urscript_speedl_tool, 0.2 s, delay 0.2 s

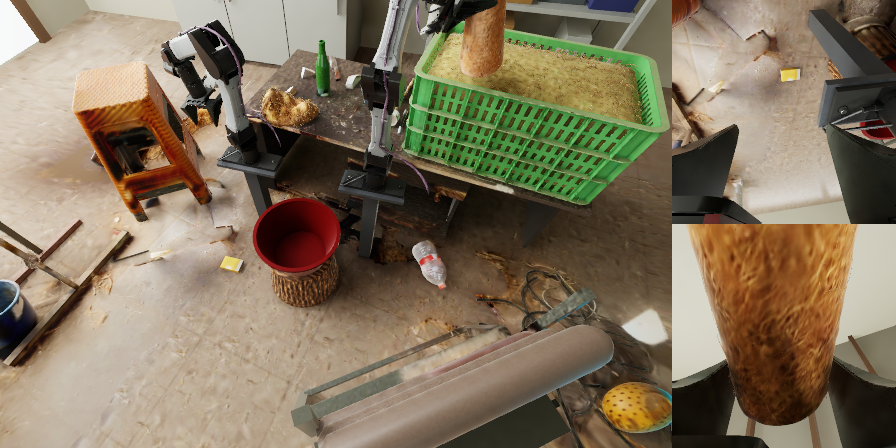R 347 311 850, 97 20 -15, 22 -40 89, 76. L -481 773 997, 14 99 1, 95 -13 -29, 86. Camera 1318, -1 82 57, 100 1 0

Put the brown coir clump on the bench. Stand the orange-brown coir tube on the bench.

speedl(in_tool([0.119, 0.201, -0.131, -0.78, 0.35, -0.21]), a=5) # right
rq_move(78) # right
speedl(in_tool([-0.180, -0.111, 0.157, 0.06, 0.12, -1.01]), a=5) # left
rq_move(0) # left
